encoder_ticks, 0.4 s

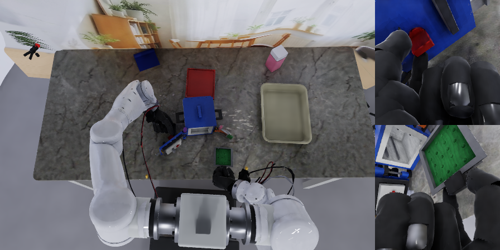R joints -139 -82 85 -129 150 -14 -56, 223 -106 67, 63 -16 -76, -10 -99 12, 24, tips -9 -126 211, -1 -152 199, -25 -123 111, 3 -113 108, 6 -116 93. L joints 26 -67 8 -37 -34 11 -73, 370 121 75, -61 -79 5, -5 -2 -100, 16, tips 21 142 194, 29 163 184, -4 137 98, 19 125 96, 23 129 78. Camera -14 32 1277, 34 2 -94, 4 -100 0
468,1110,3021,576,3750,1892,1414,24,-9,-126,211,-1,-152,199,-25,-123,111,3,-113,108,6,-116,93,2348,1282,2141,1632,1656,2178,1216,16,21,142,194,29,163,184,-4,137,98,19,125,96,23,129,78

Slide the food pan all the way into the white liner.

575,1089,2923,620,3687,1830,1395,0,-9,-125,211,-1,-153,199,-25,-123,111,3,-113,108,6,-116,93,2348,1282,2141,1632,1656,2178,1216,19,22,143,193,29,163,184,-4,137,98,19,125,96,23,129,78
